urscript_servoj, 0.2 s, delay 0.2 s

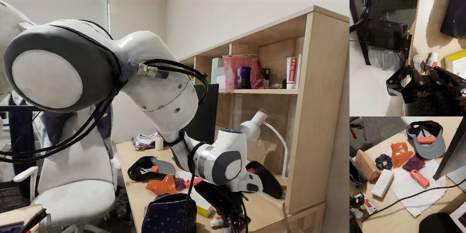R joints -42 53 31 -95 -38 142 13, 667 -169 15, 8 -1 -100, 8 100 0, 31. Camera 226 -487 469, 55 83 -14, 84 -55 2
servoj([-0.7315, 0.9335, 0.5378, -1.6506, -0.6683, 2.4821, 0.2320])
rq_move(166)

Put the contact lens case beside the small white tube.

servoj([-0.7337, 0.9297, 0.5376, -1.6593, -0.6689, 2.4869, 0.2332])
rq_move(255)
